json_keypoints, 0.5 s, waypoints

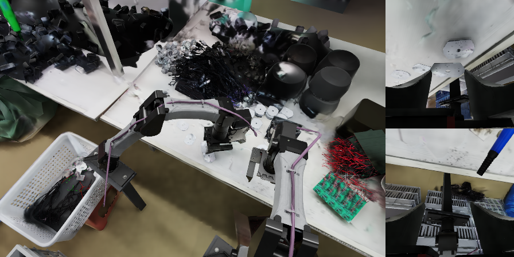R 255 -233 151, 13 4 -99, 30 -95 0, 86. L 303 22 58, -4 2 -100, -75 -66 1, 61. Camera -92 -187 908, 43 31 -85, 59 -81 0
{"right": {"points": [239.9, -238.4, 270.3, 239.2, -182.7, 151.5, 270.8, -284.2, 151.3]}, "left": {"points": [307.7, 19.3, 177.4, 272.6, -4.7, 58.1, 333.5, 49.1, 57.0]}}

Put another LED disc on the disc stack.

{"right": {"points": [239.9, -238.3, 270.3, 239.3, -182.5, 151.5, 270.9, -284.2, 151.4]}, "left": {"points": [301.4, 9.1, 179.2, 275.5, -14.4, 59.2, 324.5, 36.2, 59.3]}}
